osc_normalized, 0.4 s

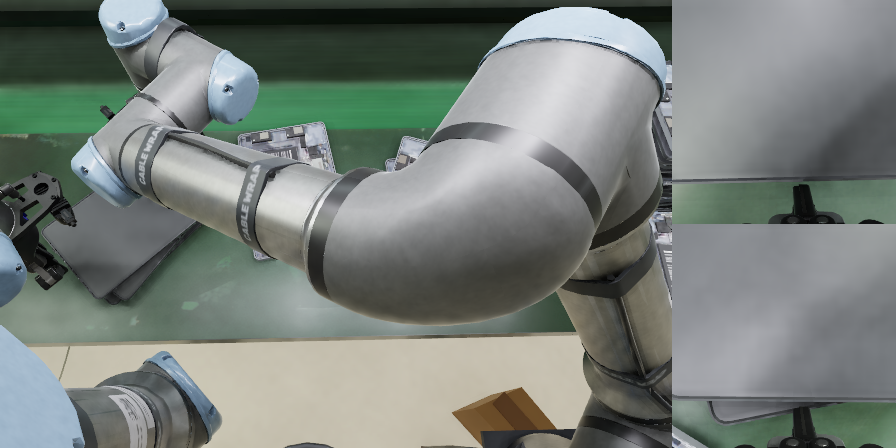R 526 218 42, 0 0 -100, 72 70 -1, 0. L 326 425 40, 0 0 -100, -72 -70 0, 0. Camera 80 -4 747, 41 -2 -91, -2 -100 1

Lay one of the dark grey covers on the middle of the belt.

[-0.025, 0.022, -0.002, 0.000, 0.000, 0.000, 1.00, 0.011, -0.013, -0.001, 0.000, 0.000, 0.000, 1.00]
